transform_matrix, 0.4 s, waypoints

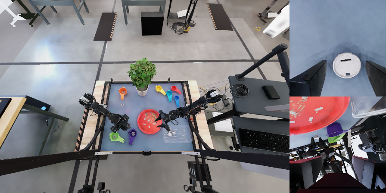R -140 -84 141, -32 87 -38, -93 -21 30, 51. L -127 246 20, -1 2 -100, -75 66 2, 48. Camera -301 19 1035, 43 0 -90, 0 -100 0
right matrix: -0.184 -0.929 -0.321 -0.140 -0.447 -0.212 0.869 -0.084 -0.876 0.303 -0.376 0.141; gripper: 0.051
left matrix: -0.657 -0.754 -0.011 -0.127 -0.754 0.657 0.020 0.246 -0.008 0.021 -1.000 0.020; gripper: 0.048

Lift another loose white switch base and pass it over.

right matrix: -0.184 -0.929 -0.322 -0.140 -0.447 -0.212 0.869 -0.085 -0.875 0.304 -0.376 0.140; gripper: 0.052
left matrix: -0.655 -0.756 -0.009 -0.127 -0.755 0.655 0.024 0.246 -0.012 0.022 -1.000 0.019; gripper: 0.000
